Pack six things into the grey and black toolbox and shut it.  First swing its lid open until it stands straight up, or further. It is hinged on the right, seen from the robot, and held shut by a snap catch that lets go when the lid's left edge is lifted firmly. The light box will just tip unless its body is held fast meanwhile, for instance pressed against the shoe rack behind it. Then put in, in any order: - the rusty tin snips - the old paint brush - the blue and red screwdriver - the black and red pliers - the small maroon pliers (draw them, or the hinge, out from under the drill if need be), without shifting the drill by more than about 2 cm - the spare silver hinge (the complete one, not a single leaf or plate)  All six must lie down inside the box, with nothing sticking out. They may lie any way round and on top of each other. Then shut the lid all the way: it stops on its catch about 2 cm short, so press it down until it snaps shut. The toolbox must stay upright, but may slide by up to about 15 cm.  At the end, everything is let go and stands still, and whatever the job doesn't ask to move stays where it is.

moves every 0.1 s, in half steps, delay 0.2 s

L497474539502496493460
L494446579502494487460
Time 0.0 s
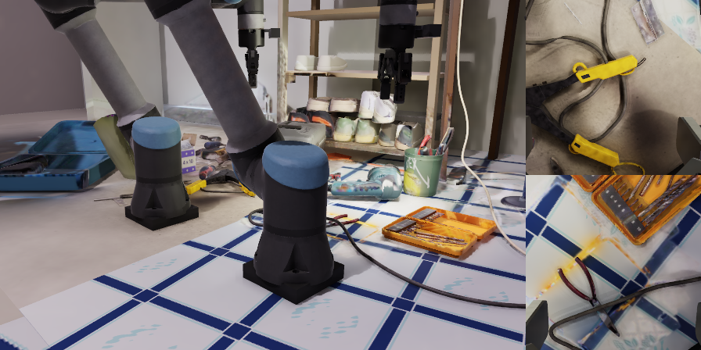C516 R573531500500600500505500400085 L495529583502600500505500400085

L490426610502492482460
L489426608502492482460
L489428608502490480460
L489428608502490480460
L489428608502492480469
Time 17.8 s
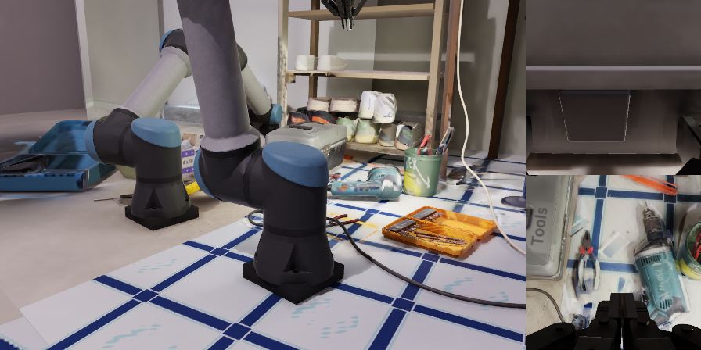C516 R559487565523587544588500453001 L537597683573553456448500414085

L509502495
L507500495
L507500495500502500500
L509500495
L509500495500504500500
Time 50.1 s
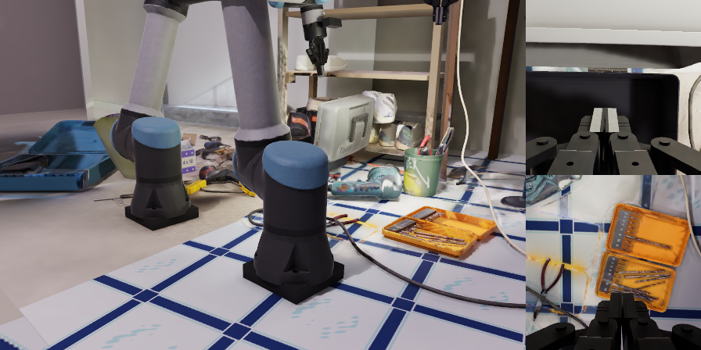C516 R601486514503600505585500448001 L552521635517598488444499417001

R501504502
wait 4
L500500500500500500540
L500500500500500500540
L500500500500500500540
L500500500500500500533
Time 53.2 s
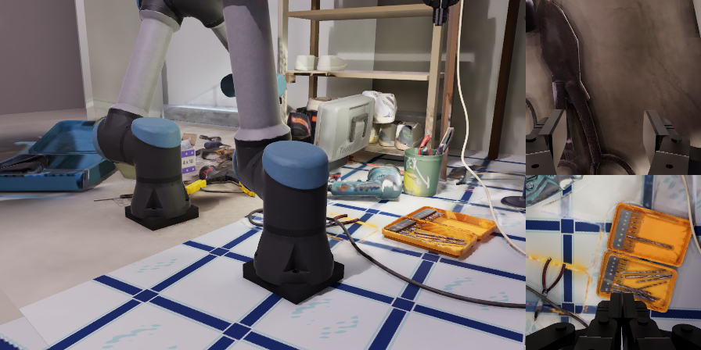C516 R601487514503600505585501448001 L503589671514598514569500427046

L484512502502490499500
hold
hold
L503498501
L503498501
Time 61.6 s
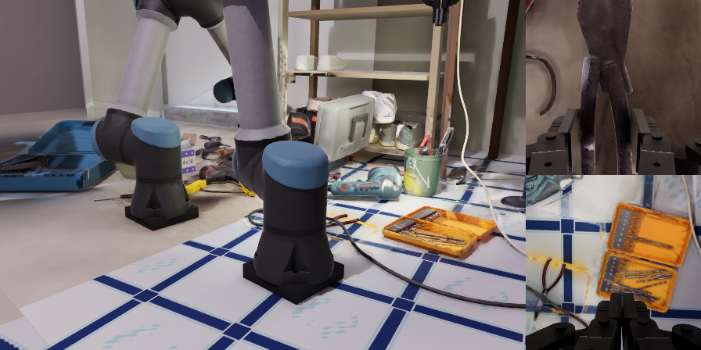C516 R601487514503600505585501448001 L497589670513598516577500436030

L575408454500506500490
L584412455500506500490
L588418456499506498490
L588418456501506497490
L588418454502506499490
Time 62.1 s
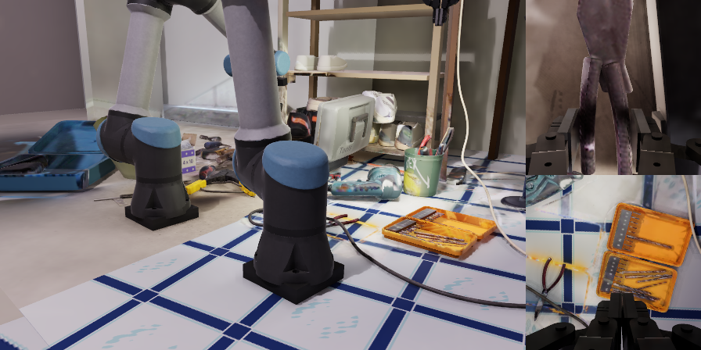C516 R601487514503600505585501448001 L511568660513598515575500433030

L590418455502506499490
L558446473
L526474489
L501496502
L499496503
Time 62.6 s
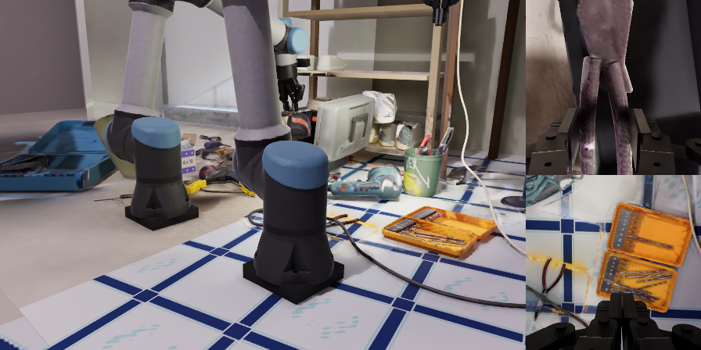C516 R601487514503600505585501448001 L528553651515598515572500431030

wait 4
L509522501
L532582499
L557660493
L567720478
L557736463
L537710455
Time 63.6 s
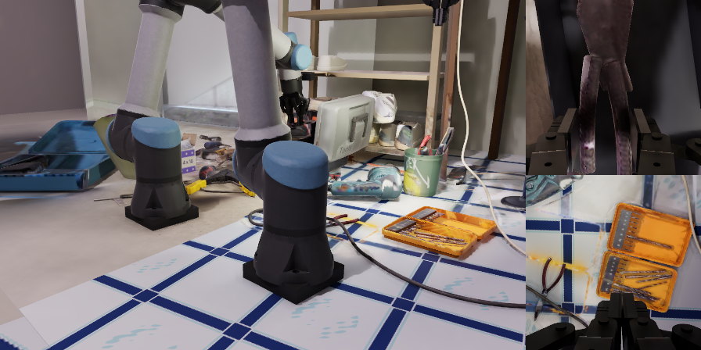C516 R601487514503600505585501448001 L535570651515598515572500431030

L516644462
L503570478
L499522490
L498508494
L499506496
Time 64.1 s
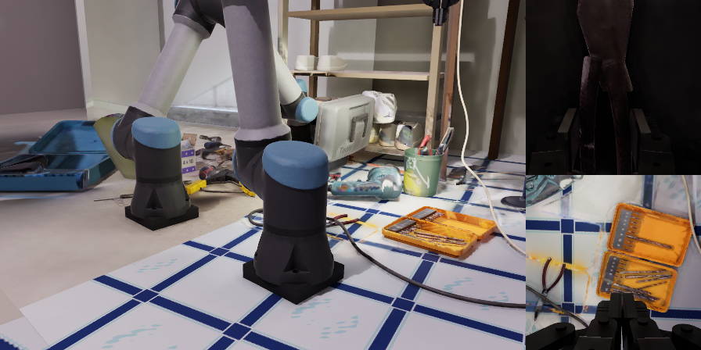C516 R601487514503600505585501448001 L541603644515598515572500431030

L497506497
L499504496
L499504498
hold
hold
hold
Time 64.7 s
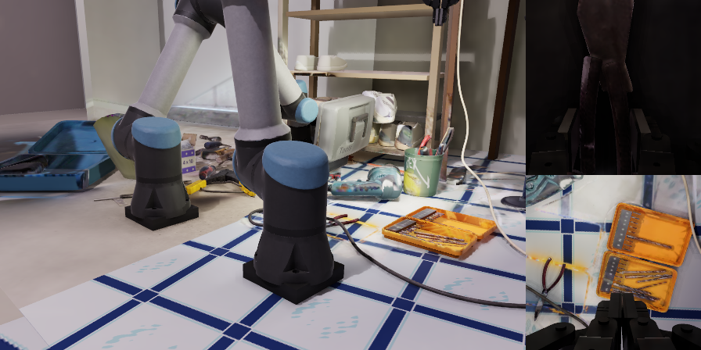C516 R601487514503600505585501448001 L541604644515598515572500431030

hold
L500500500500500500514
L500500500500500500511
L500498500500500500511
L500498500500500500507
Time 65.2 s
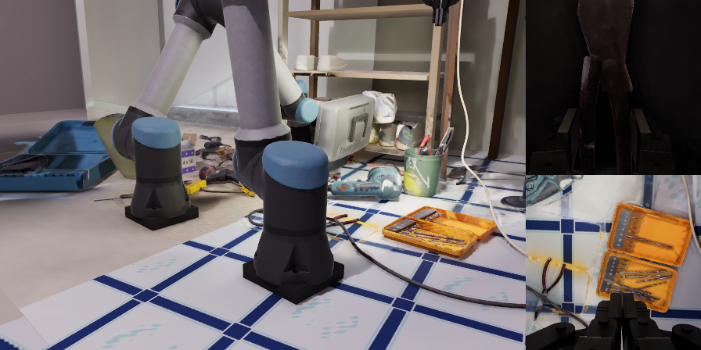C516 R601487514503600505585501448001 L541604644515598515572500431032

L494454489501502502500
L488410477
L458388466497508503500
L432402465496512506500
L408416463494518508500
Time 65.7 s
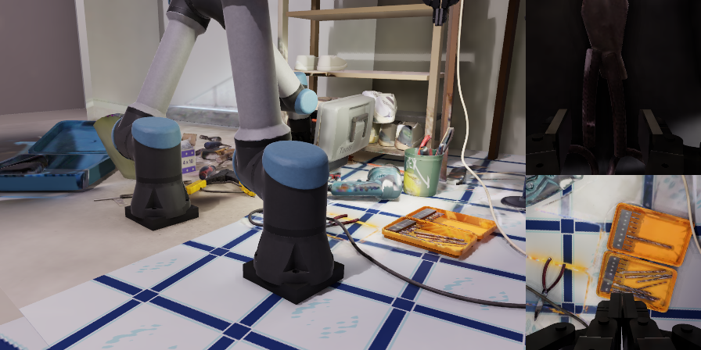C516 R601487514503600505585501448001 L539595641514598515571500430041

L402422463494518508500
L398426464493518509500
L398426464493518509500
L398426464493518509500
L397426462493520509500
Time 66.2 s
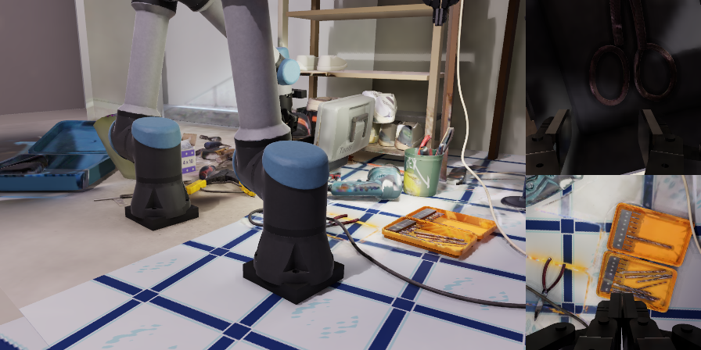C516 R601487514503600505585501448001 L519576633509599509562501421041

L396428465493518509500
L398428464494520508500
L396428465494518508500
L397426462493520509500
L432452475496512506500
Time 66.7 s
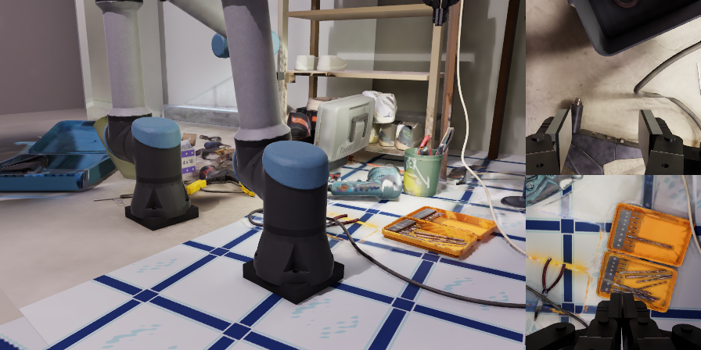C516 R601487514503600505585501448001 L497560625503600503549501413041

L471478491
hold
hold
L499498498500498500487
L499498498500498500487
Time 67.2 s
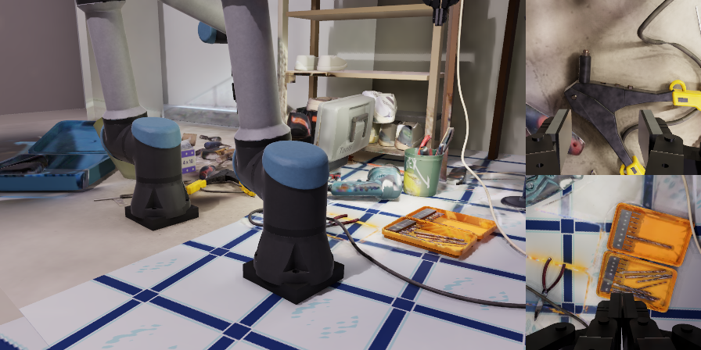C516 R601487514503600505585501448001 L486552622500600500543500410041

L500498500500500500488
hold
hold
hold
hold
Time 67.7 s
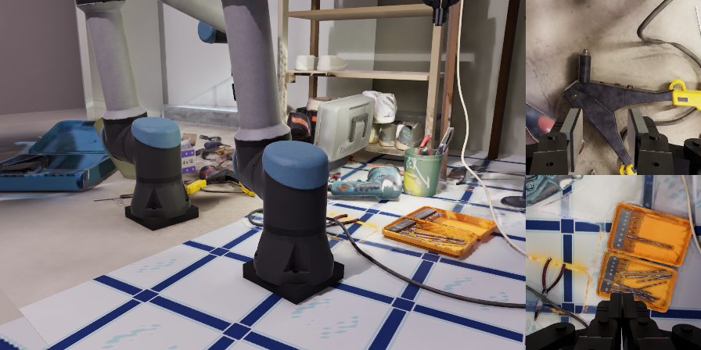C516 R601487514503600505585501448001 L486552622500600500543500410028

L485512501
L445548500
L389596497
L336636482
L307654458
L301654429
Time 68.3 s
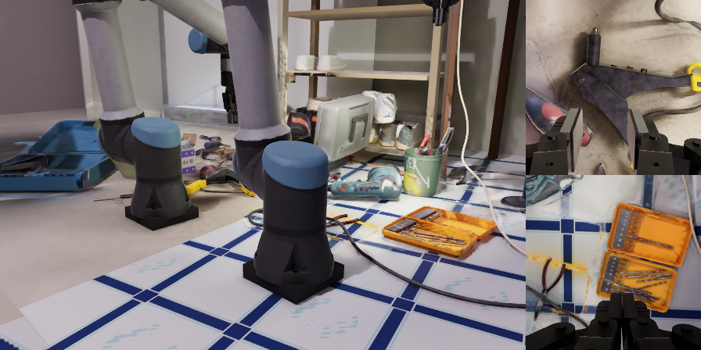C516 R601487514503600505585501448001 L474563621500600500543500410028

L319638409
L357608407
L408568431
L458530466
L490508491
